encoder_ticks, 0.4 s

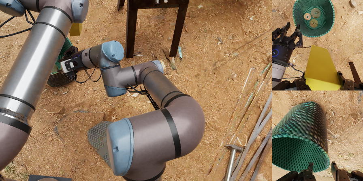R joints 111 -50 101 -161 -46 -67, 520 288 283, -1 74 -67, -99 -9 -8, 39. L joints 81 -71 80 -106 -103 65, 660 231 503, 9 -25 -96, 96 29 2, 60. Camera 152 16 1307, 28 -5 -96, 9 -99 8
3312,1480,3194,211,1525,1287,39,2971,1235,2958,840,877,2783,60

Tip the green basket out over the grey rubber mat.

3374,1540,3122,178,1566,1352,40,2971,1235,2958,840,877,2783,20
